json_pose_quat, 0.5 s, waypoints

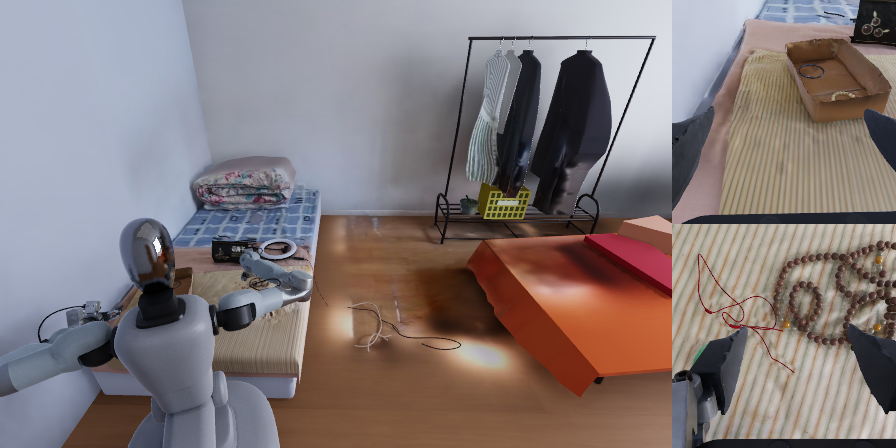R 658 -300 69, 57 0 -82, -2 -100 -1, 64. L 461 321 228, 92 -22 -33, -23 -97 -1, 92. Camera -924 -256 1275, 82 -29 -49, -33 -94 0
{"right": {"position": [0.658, -0.300, 0.069], "rotation": [0.004, -0.955, 0.010, -0.296], "gripper": 0.064}, "left": {"position": [0.461, 0.321, 0.228], "rotation": [0.066, 0.809, -0.098, 0.576], "gripper": 0.092}}

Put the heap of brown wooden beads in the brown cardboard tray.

{"right": {"position": [0.673, -0.300, 0.056], "rotation": [-0.002, -0.960, 0.012, -0.280]}, "left": {"position": [0.437, 0.334, 0.242], "rotation": [0.065, 0.797, -0.103, 0.592]}}
